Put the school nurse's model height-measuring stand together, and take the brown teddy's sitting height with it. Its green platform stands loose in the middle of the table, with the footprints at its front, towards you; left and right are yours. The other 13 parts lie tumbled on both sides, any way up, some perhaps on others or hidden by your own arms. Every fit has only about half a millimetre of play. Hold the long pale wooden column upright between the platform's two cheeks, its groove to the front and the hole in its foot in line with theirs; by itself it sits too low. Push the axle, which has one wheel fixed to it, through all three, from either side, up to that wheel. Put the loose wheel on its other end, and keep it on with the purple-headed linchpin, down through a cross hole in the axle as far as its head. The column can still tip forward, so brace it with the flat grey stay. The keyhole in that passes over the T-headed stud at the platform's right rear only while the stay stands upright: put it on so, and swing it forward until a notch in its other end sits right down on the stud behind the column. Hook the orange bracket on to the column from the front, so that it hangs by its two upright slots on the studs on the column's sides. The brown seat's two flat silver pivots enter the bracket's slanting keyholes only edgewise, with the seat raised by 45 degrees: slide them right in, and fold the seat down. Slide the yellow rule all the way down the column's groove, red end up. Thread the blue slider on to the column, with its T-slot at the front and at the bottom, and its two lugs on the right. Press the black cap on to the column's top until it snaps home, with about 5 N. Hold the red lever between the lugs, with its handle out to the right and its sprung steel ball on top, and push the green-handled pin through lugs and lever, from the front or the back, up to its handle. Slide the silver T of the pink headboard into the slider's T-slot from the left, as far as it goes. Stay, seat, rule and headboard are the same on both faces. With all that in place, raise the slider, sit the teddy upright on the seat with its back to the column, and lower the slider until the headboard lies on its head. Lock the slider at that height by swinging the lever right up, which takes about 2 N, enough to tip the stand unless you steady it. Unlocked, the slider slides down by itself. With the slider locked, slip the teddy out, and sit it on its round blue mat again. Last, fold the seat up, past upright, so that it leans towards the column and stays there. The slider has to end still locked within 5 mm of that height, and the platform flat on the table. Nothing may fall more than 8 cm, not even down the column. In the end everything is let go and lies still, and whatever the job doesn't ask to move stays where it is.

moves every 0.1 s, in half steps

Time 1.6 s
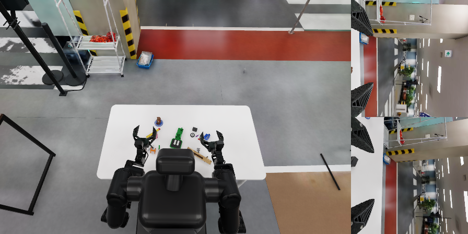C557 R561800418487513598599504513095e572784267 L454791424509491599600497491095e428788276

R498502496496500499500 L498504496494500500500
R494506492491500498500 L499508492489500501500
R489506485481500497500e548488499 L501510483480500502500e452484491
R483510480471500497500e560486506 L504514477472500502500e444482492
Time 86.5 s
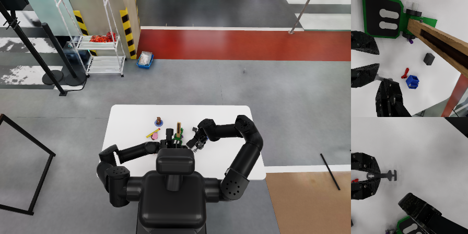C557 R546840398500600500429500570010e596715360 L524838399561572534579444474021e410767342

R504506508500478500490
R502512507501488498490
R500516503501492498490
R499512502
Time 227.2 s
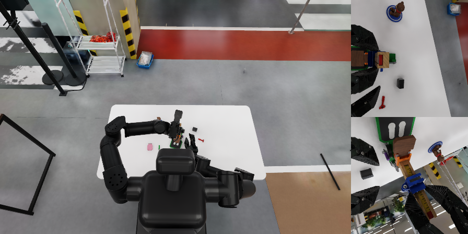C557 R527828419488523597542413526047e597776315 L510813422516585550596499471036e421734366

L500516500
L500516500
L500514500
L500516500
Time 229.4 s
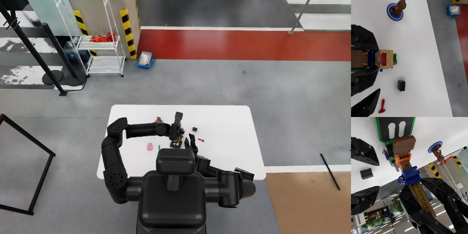C557 R527828419488523597542413526047e597776315 L510818422514585551596501472036e423736366

L500514500
L500514500
L499514502
L500514500
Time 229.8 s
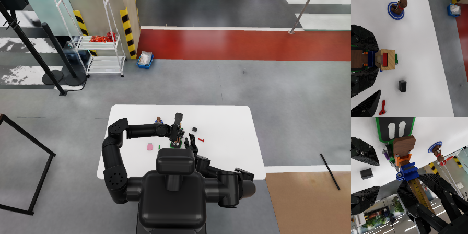C557 R527828419488523597542413526047e597776315 L510820422514585551596501472036e423737366

L500514500
L500514500
L498512499
L500514500
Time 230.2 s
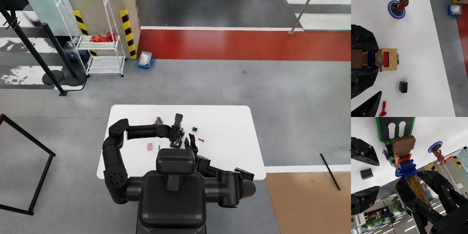C557 R527828419488523597542413526047e597776315 L510823422514585551596501472036e424739366

L500516500
L500514500
L500506500
hold
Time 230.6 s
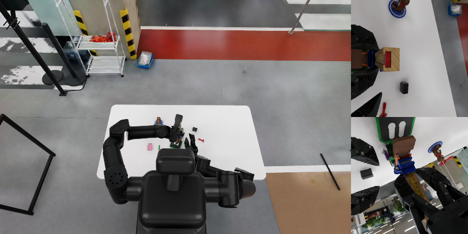C557 R527828419488523597542413526047e597776315 L510824422514585551596501472036e424739366

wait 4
L500500500500500500514
L500500500500500500509
L500500500500500500508
hold
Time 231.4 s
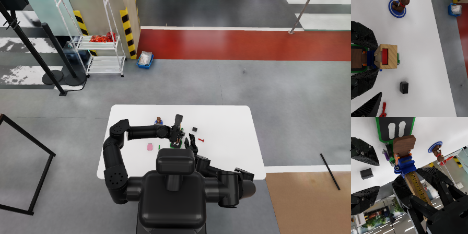C557 R527828419488523597542413526047e598776315 L510824422514585551596501472044e424739366

hold
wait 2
R503500500498498506500 L497488497
R503502500495496509500 L494476495
R510504506490492515500 L487464481
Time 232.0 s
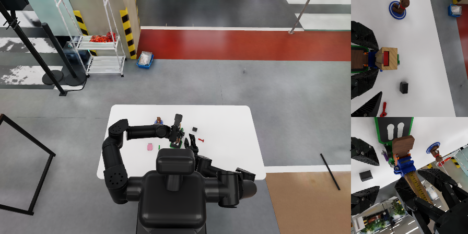C557 R527829419484525595546417530047e600775315 L509822421514585551596501472044e422738365

R511504509484490523500 L479456472
R518502513484490526500 L460474469
R517500514487488528500 L447490473
R521506512487488528500 L453502481
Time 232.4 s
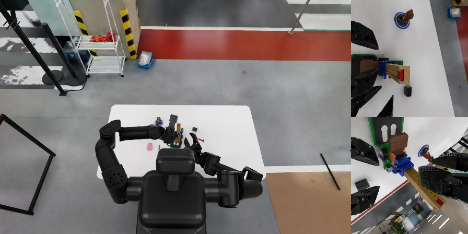C557 R527830420469531590559432544047e606770314 L500817417514585551596501472044e413736362

R524508512487490528500 L470504486
R522506514490492531500 L486502491
R521508512491492532500 L494502495e492508494
R519510511493496533500 Le497510495
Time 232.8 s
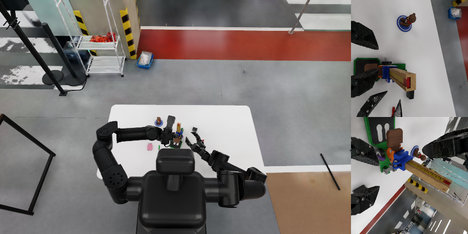C557 R529830422455529585569452553047e609768313 L498818415514585551596501472044e410737361

R518510513494502535500
R514510512496510533500
R512510510499516533500
R511508509500522528500
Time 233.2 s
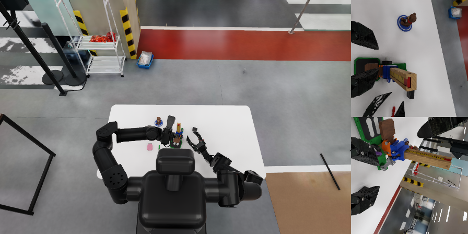C557 R532831424456519588583471548047e604773311 L497818415514585551596501472044e410737361

R512510510499526526500
R508506509499530523500e454538477
R509510508498532522500e451536477
R508508506497534519500
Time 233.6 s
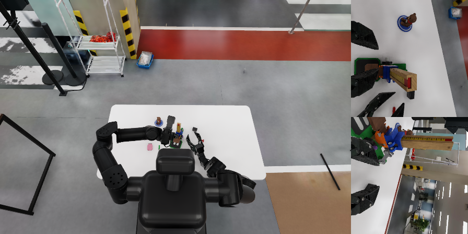C557 R534833426474514595595485528047e595779307 L497818415514585551596501472044e410737360

R508508509497534516500
R505506509496534515500
R508508509493536512500
R508508509494536510500
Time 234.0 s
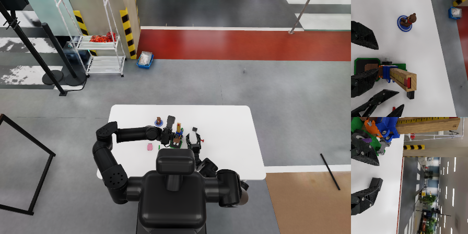C557 R537835428498516599600494503047e586784306 L497818415514585551596501472044e410737360

R505502509494534510500
R508506509491534508500
R507504511491536508500
R504502514492534509500
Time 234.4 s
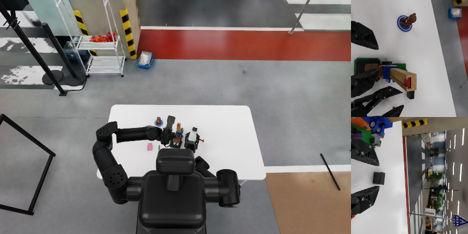C557 R539836429522522595598499478047e575787307 L497818415514585551596501472044e410737360

R506506515492530506500
R509510521495520503500
R506510524497508503500
R509510521499506502500
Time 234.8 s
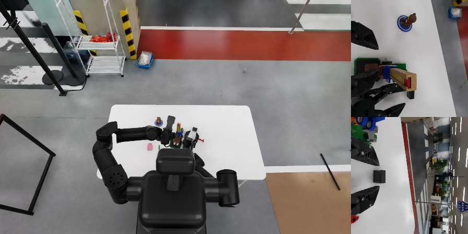C557 R540838433532526591594500467047e568788311 L497818415514585551596501472044e410737360

R509508518
R504506514e502492528
R507506514e508492528
R506504515
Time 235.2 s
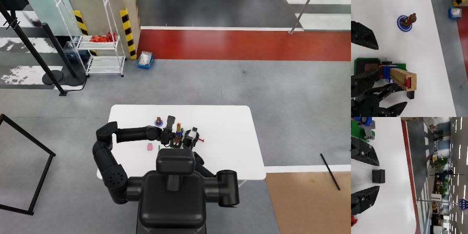C557 R541840435533527590594501465047e567787315 L497818415514585551596501472044e410737360

R507506514
R504504508
R500500506
Re504496511
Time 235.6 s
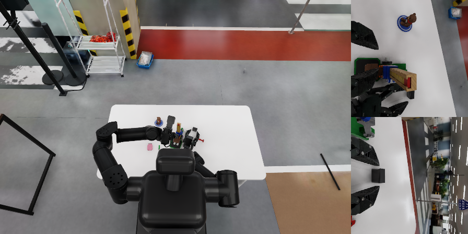C557 R541841436533527590594500465047e566787316 L497818415514585551596501472044e410737360

Re504496511
R502496504
R504500501
R504500501
